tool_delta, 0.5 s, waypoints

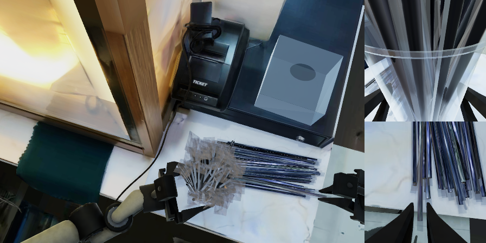R 312 964 148, -69 71 14, 20 0 98, 14. L 52 933 160, 98 8 20, 20 0 -98, 75. Camera 984, 0 95 31, 100 0 0

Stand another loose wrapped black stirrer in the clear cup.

R502500498500500500486 L500500500500500500493
